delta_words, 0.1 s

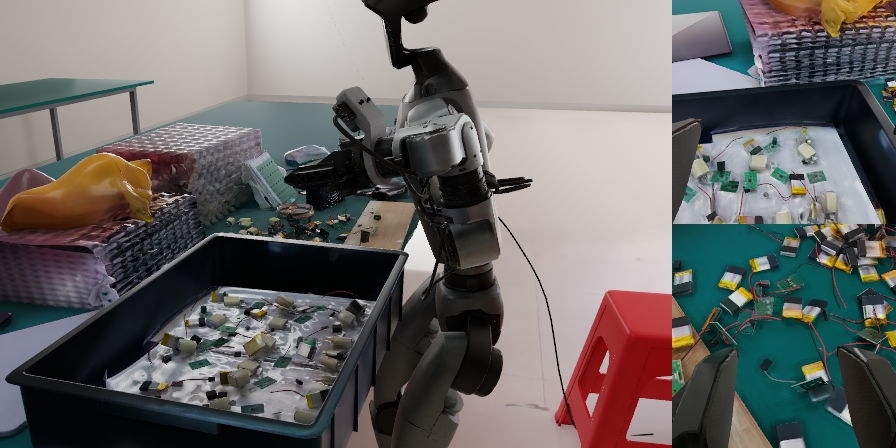R 4 348 1253, -64 49 -59, -66 5 75, 42. L -34 189 781, -85 25 46, 47 -2 88, 82. Camera 457, 0 32 95, 100 0 0

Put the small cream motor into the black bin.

R right 45 down 12 away 56 tipaway 5 cw 19 tipright 7 open 1 L right 0
